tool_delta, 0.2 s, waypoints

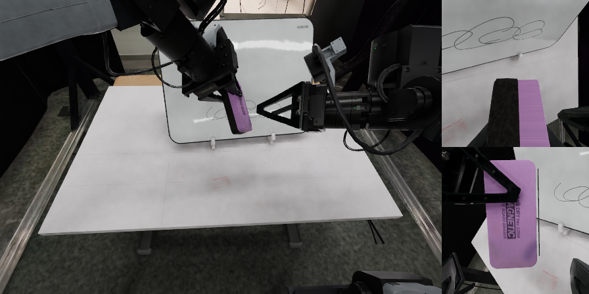R 100 256 275, -86 36 35, 50 68 54, 86. L 25 259 328, 55 80 24, 83 -55 -7, 27. Camera 462, 1 80 60, 100 -2 0

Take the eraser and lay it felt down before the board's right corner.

R500502524499500499499 L500500500501500500494
